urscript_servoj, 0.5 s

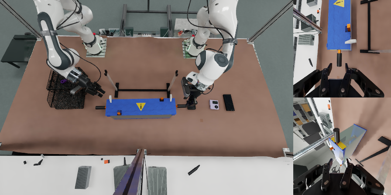R joints 42 4 -29 -131 99 136 -1, 594 -277 281, 44 77 -45, -70 -2 -72, 54. L joints -55 15 39 -111 -20 139 83, 640 299 277, 27 -16 -95, -96 -3 -27, 52. Camera 868 27 1050, -31 0 -95, -1 100 0
servoj([0.7276, 0.0668, -0.5135, -2.2888, 1.7205, 2.3671, -0.0199]) # right
rq_move(100) # right
servoj([-0.9531, 0.2567, 0.6784, -1.9456, -0.3524, 2.4310, 1.4442]) # left
rq_move(106) # left

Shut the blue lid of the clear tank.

servoj([0.7204, -0.0081, -0.5228, -2.3402, 1.6364, 2.3694, 0.0342]) # right
rq_move(99) # right
rq_move(105) # left
